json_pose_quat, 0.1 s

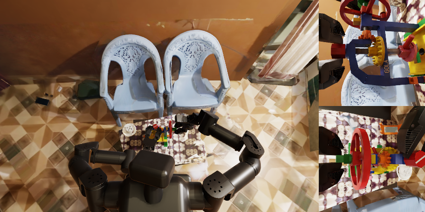R 406 -129 224, -4 50 -86, 100 4 -2, 14. L 394 19 291, 91 -24 -34, 26 97 1, 32. Camera 35 -27 1405, 43 2 -90, 2 -100 -1
{"right": {"position": [0.406, -0.129, 0.224], "rotation": [0.193, -0.670, -0.696, -0.174], "gripper": 0.014}, "left": {"position": [0.394, 0.019, 0.291], "rotation": [0.571, 0.107, 0.811, -0.072], "gripper": 0.032}}

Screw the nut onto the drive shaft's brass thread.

{"right": {"position": [0.406, -0.129, 0.223], "rotation": [0.249, -0.682, -0.678, -0.115], "gripper": 0.000}, "left": {"gripper": 0.001}}
